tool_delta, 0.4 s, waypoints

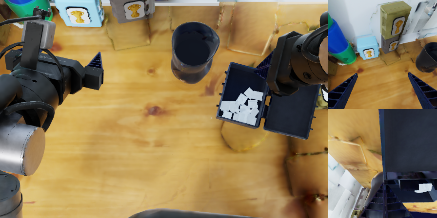R 202 801 306, -27 94 22, -26 15 -95, 3. L -171 705 311, 21 59 78, 97 -3 -24, 103. Camera 926, 0 96 27, 100 0 0

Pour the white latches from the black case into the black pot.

R440477440513494470497
